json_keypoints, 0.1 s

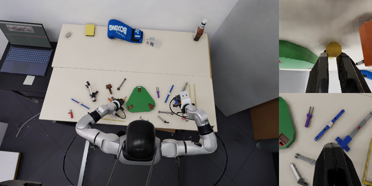R 281 -217 161, 61 23 -75, 34 -94 -1, 0. L 300 134 13, 55 -35 -76, 53 85 -1, 11. Camera -13 14 1079, 33 1 -94, 6 -100 1
{"right": {"points": [207.2, -244.5, 251.1, 277.6, -207.6, 160.7, 284.3, -226.5, 160.4]}, "left": {"points": [234.7, 175.8, 104.6, 308.5, 146.8, 13.2, 292.3, 120.9, 13.4]}}

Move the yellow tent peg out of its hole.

{"right": {"points": [207.9, -246.5, 252.5, 279.0, -209.8, 162.6, 285.6, -228.7, 162.3]}, "left": {"points": [239.2, 178.4, 107.3, 312.2, 146.3, 17.1, 301.9, 129.1, 17.0]}}
